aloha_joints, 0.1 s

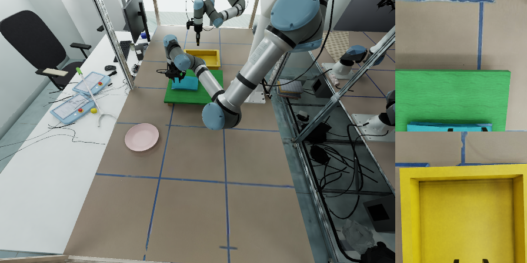R joints 52 -83 119 -94 123 49, 435 -410 192, 0 -1 -100, 0 -100 1, 30. L joints -52 -128 -98 -89 -130 -147, 553 186 242, 0 -17 -98, 100 0 1, 35. Camera 367 1124 995, 2 -57 -82, -100 -5 1
[-0.907, -2.237, -1.707, -1.553, -2.273, -2.560, 0.40, 0.902, -1.453, 2.082, -1.646, 2.145, 0.847, 0.34]

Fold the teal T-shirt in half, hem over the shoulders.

done
